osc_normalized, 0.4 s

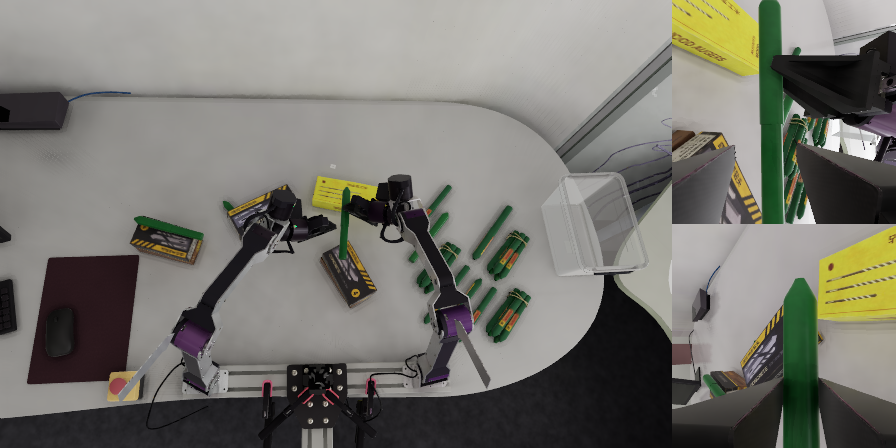R 437 -87 168, 32 71 -62, -11 -62 -77, 21. L 373 -29 194, 22 -77 -60, -2 -62 78, 38. Camera -7 14 1301, 33 -6 -94, -2 -100 5

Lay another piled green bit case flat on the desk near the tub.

[0.039, -0.325, -0.070, -0.159, 0.049, -0.100, 1.00, 0.006, 0.260, 0.013, 0.115, 0.087, 0.180, 0.13]
